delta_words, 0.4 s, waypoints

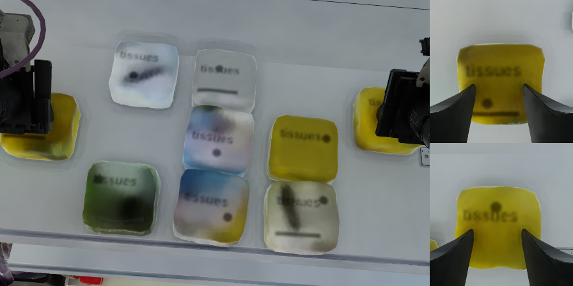R 317 630 325, 6 65 76, 100 0 -8, 55. L -256 633 315, 5 80 60, 100 -1 -7, 55. Camera 705, 4 92 39, 100 -4 0

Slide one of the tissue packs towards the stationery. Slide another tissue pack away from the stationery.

R left 10 down 21 near 72 tipnear 15 ccw 2 tipleft 1 open 1 L left 3 up 27 away 7 cw 1 open 1
